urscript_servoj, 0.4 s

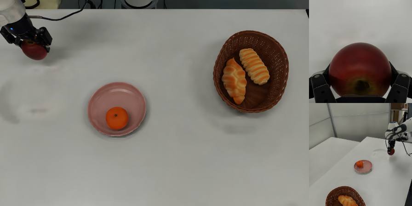R joints -20 13 -12 -114 3 126 -34, 508 -307 75, 0 1 -100, 1 -100 -1, 79. Camera 997 120 751, -42 0 -91, -6 100 3
servoj([-0.3449, 0.2256, -0.2114, -1.9886, 0.0541, 2.2019, -0.5920])
rq_move(29)

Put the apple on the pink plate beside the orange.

servoj([-0.3431, 0.2117, -0.2136, -1.9918, 0.0401, 2.1899, -0.5734])
rq_move(146)
